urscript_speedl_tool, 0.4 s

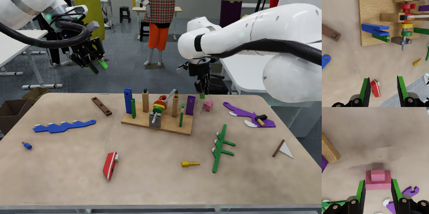R 224 482 742, 21 97 -13, 54 0 84, 43. L -223 298 624, 52 85 -10, 84 -53 -11, 44. Camera 557, 1 61 80, 100 -2 0

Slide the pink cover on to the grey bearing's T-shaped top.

speedl(in_tool([0.000, 0.001, 0.016, -0.01, -0.03, -0.01]), a=5) # right
rq_move(128) # right
speedl(in_tool([0.000, 0.000, 0.000, 0.00, 0.00, 0.00]), a=5) # left
rq_move(128) # left
